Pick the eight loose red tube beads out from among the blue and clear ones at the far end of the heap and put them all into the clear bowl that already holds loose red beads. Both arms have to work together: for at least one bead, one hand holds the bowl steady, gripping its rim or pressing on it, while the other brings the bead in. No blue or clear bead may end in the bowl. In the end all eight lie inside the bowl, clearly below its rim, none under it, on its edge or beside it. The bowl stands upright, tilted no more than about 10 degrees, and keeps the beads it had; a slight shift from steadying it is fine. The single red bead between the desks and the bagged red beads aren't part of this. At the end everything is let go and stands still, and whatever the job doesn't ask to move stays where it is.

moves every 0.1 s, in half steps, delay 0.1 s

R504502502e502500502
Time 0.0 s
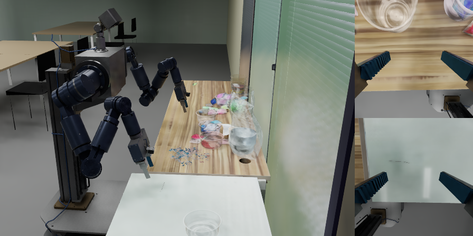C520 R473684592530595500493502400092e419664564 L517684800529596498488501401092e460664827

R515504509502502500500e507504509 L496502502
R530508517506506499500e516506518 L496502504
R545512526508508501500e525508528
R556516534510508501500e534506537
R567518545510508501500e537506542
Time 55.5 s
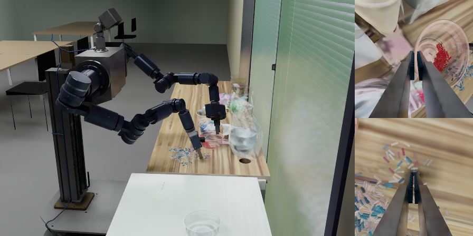C520 R534709678534594505516500401003e460641623 L561697727509589456442469425005e490632789

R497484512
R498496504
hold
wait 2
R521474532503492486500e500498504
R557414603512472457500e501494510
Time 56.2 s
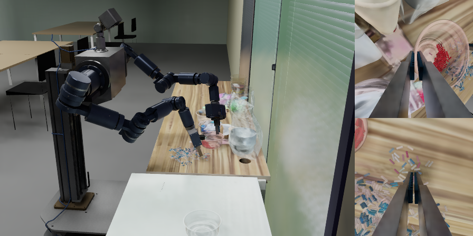C520 R534706680536593506517500401003e461639624 L561697727509589456442469425005e490632789

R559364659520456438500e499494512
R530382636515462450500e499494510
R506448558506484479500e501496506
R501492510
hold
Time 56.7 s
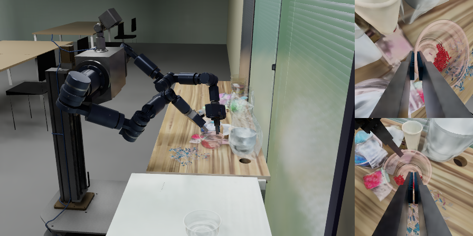C520 R543684707561574528541500409003e461638626 L561697727509589456442469425005e490632789

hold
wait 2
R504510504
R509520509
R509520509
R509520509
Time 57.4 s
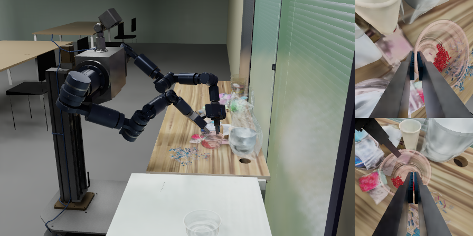C520 R545686708562574527540500409003e460638628 L561697727509589456442469425005e490632789

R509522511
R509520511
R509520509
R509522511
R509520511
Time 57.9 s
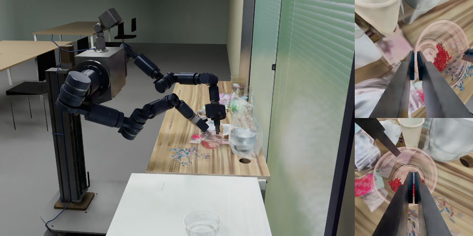C520 R548691710562574527540500408002e459637632 L561697727509589456442469425005e490632789

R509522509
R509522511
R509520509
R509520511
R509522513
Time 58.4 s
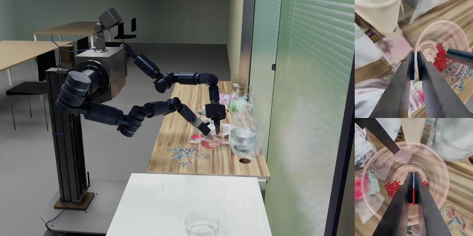C520 R551697712562574527540500408002e456636639 L561697727509589456442469425005e490632789

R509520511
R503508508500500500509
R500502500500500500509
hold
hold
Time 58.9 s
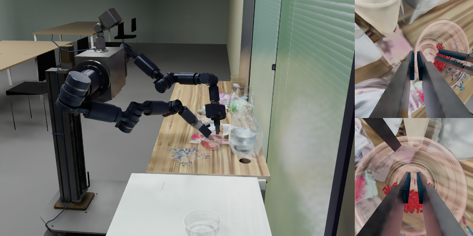C520 R552701714562574527541500409011e454634644 L561697727509589456442469425005e490632789

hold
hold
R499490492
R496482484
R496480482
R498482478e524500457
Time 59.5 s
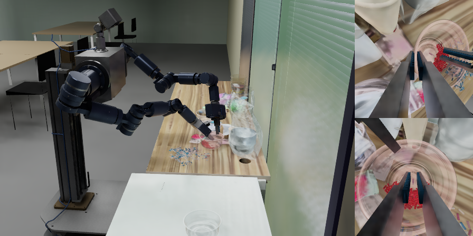C520 R551698712562574528541500409011e456635639 L561697727509589456442469425005e490632789

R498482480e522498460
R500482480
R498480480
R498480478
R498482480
